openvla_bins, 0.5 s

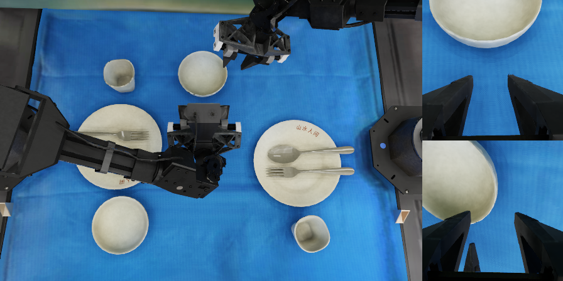R 54 -175 638, -32 22 92, 95 8 30, 38. L -16 -62 661, -1 -67 74, 100 0 1, 30. Camera 678, 2 -24 -97

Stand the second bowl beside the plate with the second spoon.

122 134 148 128 128 128 145 99 130 89 128 126 127 116
